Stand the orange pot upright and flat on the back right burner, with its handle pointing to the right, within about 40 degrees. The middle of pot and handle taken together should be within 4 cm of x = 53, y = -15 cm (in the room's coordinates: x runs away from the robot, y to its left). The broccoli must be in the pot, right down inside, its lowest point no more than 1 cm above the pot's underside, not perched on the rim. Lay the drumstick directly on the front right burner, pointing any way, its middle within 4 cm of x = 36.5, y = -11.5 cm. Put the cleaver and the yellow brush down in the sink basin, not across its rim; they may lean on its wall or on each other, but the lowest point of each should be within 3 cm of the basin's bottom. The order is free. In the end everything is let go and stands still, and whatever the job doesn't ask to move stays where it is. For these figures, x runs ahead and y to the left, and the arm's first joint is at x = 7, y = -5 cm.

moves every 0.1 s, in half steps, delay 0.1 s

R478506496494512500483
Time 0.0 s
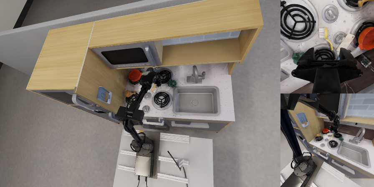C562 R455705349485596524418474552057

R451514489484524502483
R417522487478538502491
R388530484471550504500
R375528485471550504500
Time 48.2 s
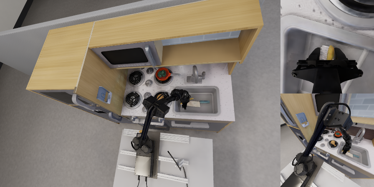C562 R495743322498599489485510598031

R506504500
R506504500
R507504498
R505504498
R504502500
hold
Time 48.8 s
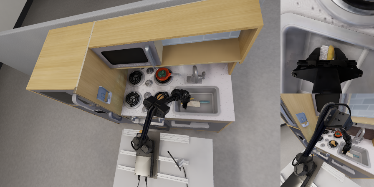C562 R495744322498599490486510598031

hold
hold
hold
R500500500500500500522
R500498500500500500522
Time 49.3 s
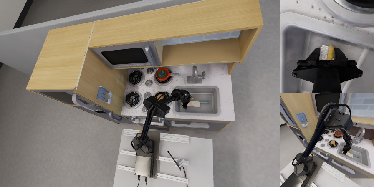C562 R496744322498599490486510599032

R498478495500502500518
R495458492497502501500
R500424496
R504398500499498497500
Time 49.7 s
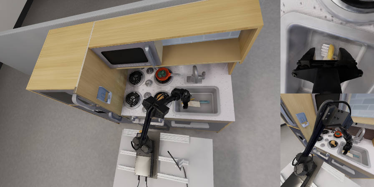C562 R496739322498599490486510599052

R506384502
R505380504503498497500
R504398501
R506412502
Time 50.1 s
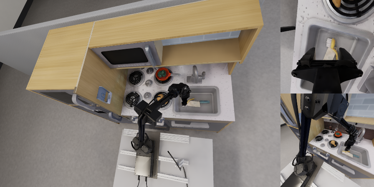C562 R495719322496599489487510599052

R503440499
R503458499
R501476496
R501488496
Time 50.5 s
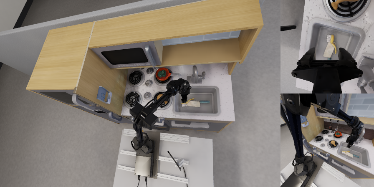C562 R495708322497599490488509599052

R501494498
R501494496
R501494496
R501496498
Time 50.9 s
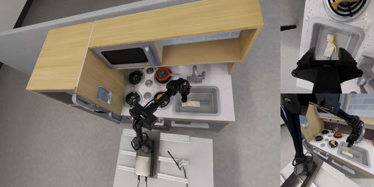C562 R496708322497599490488509599052

hold
hold
hold
hold
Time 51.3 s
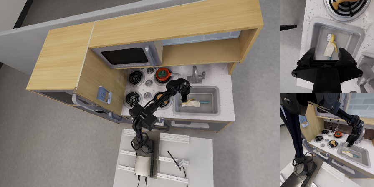C562 R496707322498599490487510599052

hold
hold
hold
hold
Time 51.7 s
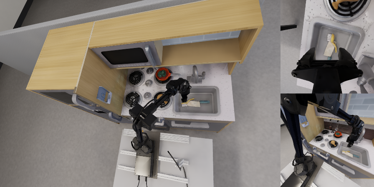C562 R496707322498599490487510599052

hold
hold
hold
hold
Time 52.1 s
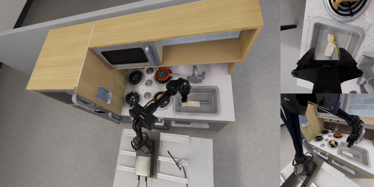C562 R496707322498599490487510599052

done
